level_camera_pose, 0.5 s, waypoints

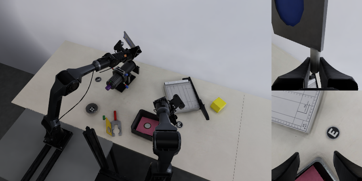R 193 1025 561, 31 89 32, 48 14 -87, 59. L 15 884 905, 66 35 66, 56 -82 -12, 15. Camera 1154, 0 82 58, 100 0 0
R548756390531589532548514413059 L504721476566535566556418488015

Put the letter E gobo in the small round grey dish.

R561773388536593509524500403060 L511728480562549562528413541000
